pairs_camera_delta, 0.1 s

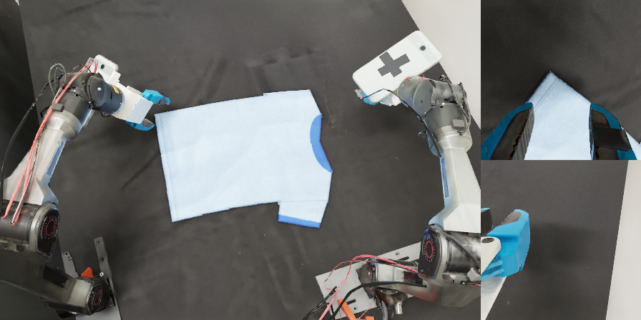R 319 -168 937, 1 -30 95, 84 -51 -17, 30. L -208 -119 978, 21 5 98, 57 -82 -8, 55. Camera 952, -1 -33 -94

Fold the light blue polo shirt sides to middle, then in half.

R: position x=-35 y=-10 z=+8 rotation rx=-1.7 ry=-1.0 rz=-8.7 grip=+1 | L: position x=+5 y=-2 z=+1 rotation rx=-2.3 ry=+2.0 rz=-6.3 grip=+1
